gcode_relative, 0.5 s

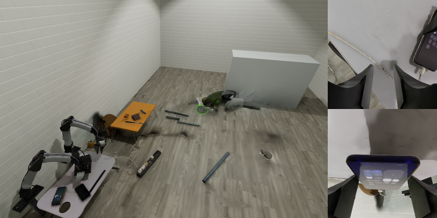R 282 114 309, -10 18 -98, -86 -52 -1, 82. L 328 281 350, 40 -58 -71, -53 -78 34, 34. Camera 1237 -589 1611, -23 79 -56, 96 28 0

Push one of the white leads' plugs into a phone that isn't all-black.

T1 G91 G1 X-0.6 Y0.3 Z-9.2 A-0.2 B0.1 C0.0 S66.4
T2 G91 G1 X-9.6 Y59.7 Z-8.5 A3.0 B0.9 C13.4 S34.4
